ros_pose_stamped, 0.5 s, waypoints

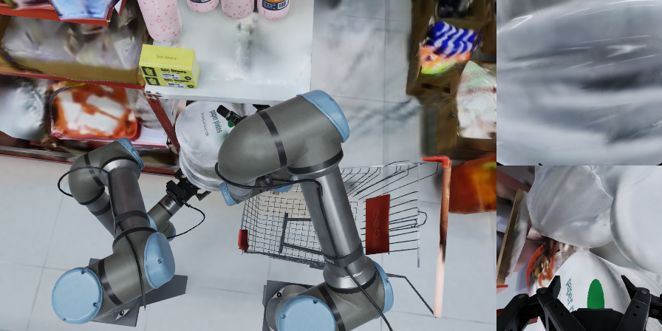R 591 11 -230, 57 56 -61, -11 -68 -73, 88. L 459 94 -478, 81 -59 -8, -59 -81 0, 88. Camera 88 -114 893, 28 3 -96, 12 -99 0
right_pose: {position: {x: 0.5908, y: 0.0113, z: -0.2300}, orientation: {x: -0.880, y: 0.170, z: -0.252, w: 0.364}}
right_gripper: {position: 0.0876}
left_pose: {position: {x: 0.4587, y: 0.0944, z: -0.4777}, orientation: {x: 0.700, y: -0.229, z: 0.644, w: 0.208}}
left_gripper: {position: 0.0876}

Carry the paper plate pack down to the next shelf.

right_pose: {position: {x: 0.5914, y: 0.0123, z: -0.2325}, orientation: {x: -0.883, y: 0.167, z: -0.248, w: 0.361}}
left_pose: {position: {x: 0.4571, y: 0.0929, z: -0.4808}, orientation: {x: 0.702, y: -0.226, z: 0.641, w: 0.212}}
